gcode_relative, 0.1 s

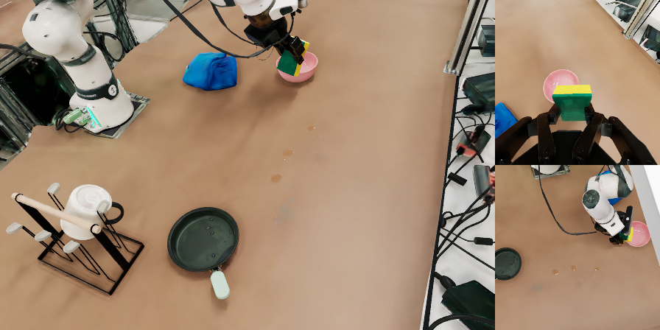R 535 269 137, 18 41 -90, 92 -40 0, 48. Camera 867 -608 730, -35 56 -75, 91 41 -13

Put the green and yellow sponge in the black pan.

G91 G1 X-0.1 Y-8.6 Z-0.2 A0.2 B-0.1 C0.0 S8.1
